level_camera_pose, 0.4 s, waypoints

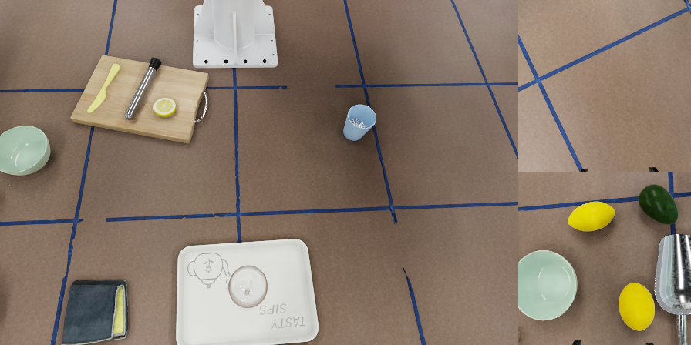R -709 586 430, 10 99 -2, -99 10 1, 58. L 689 566 462, -6 100 -6, -92 -4 38, 57. Camera 808, 4 91 42, 100 -5 0
R323647358510599498401510501058 L672642366494600494408496538057

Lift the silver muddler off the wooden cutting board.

R360648379509600498401509504057 L636640372484598492429494570057
